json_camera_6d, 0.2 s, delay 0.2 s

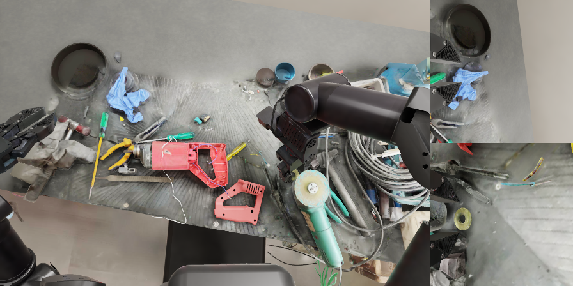R 236 92 838, 23 50 84, 82 -57 11, 42. L -400 -64 670, 39 -59 71, 89 45 -12, 27. Camera 866, 0 -19 -98
{"right": {"position": [0.236, 0.092, 0.838], "rotation": [-0.530, -0.656, 0.538, 0.815, -0.568, 0.110], "gripper": 0.042}, "left": {"position": [-0.400, -0.064, 0.670], "rotation": [0.242, -0.674, -0.698, 0.887, 0.445, -0.122], "gripper": 0.027}}

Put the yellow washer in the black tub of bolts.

{"right": {"position": [0.239, 0.093, 0.842], "rotation": [-0.529, -0.653, 0.542, 0.815, -0.569, 0.109], "gripper": 0.042}, "left": {"position": [-0.400, -0.064, 0.671], "rotation": [0.242, -0.674, -0.698, 0.887, 0.445, -0.123], "gripper": 0.027}}
